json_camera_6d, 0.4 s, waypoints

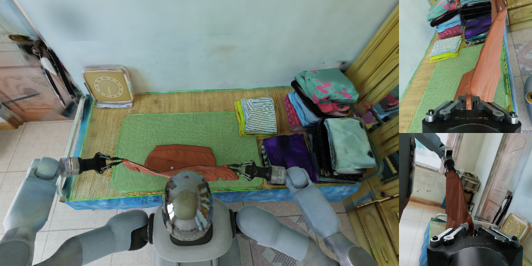R 129 154 989, -97 -14 19, 18 -96 21, 10. L -354 126 996, 71 -3 70, 16 98 -12, 10. Camera 1368, -1 -50 -86
{"right": {"position": [0.129, 0.154, 0.989], "rotation": [-0.158, -0.239, -0.958, 0.178, -0.961, 0.210], "gripper": 0.010}, "left": {"position": [-0.354, 0.126, 0.996], "rotation": [0.687, -0.198, -0.699, 0.160, 0.980, -0.121], "gripper": 0.010}}

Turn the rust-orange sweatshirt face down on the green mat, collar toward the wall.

{"right": {"position": [0.165, 0.109, 0.860], "rotation": [-0.091, -0.125, -0.988, 0.350, -0.933, 0.086], "gripper": 0.000}, "left": {"position": [-0.322, 0.114, 0.847], "rotation": [0.380, -0.206, -0.902, 0.480, 0.877, 0.002], "gripper": 0.000}}
